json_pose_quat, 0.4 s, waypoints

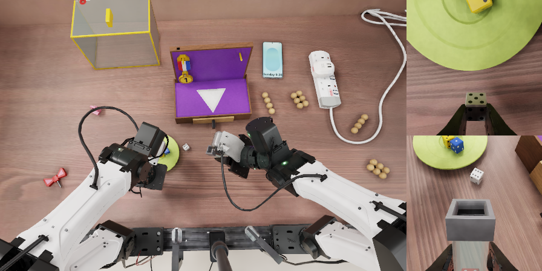R 228 -14 76, 23 66 -72, 94 -34 -1, 22. L 170 183 55, 2 1 -100, -20 -98 -1, 15. Camera 63 33 785, 30 0 -95, -1 -100 -1
{"right": {"position": [0.228, -0.014, 0.076], "rotation": [0.220, -0.760, -0.529, -0.306], "gripper": 0.022}, "left": {"position": [0.170, 0.183, 0.055], "rotation": [0.004, -0.995, 0.103, -0.011], "gripper": 0.015}}

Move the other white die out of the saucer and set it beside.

{"right": {"rotation": [0.221, -0.760, -0.529, -0.306], "gripper": 0.011}, "left": {"position": [0.163, 0.181, 0.033], "rotation": [0.002, -0.994, 0.106, 0.011], "gripper": 0.011}}
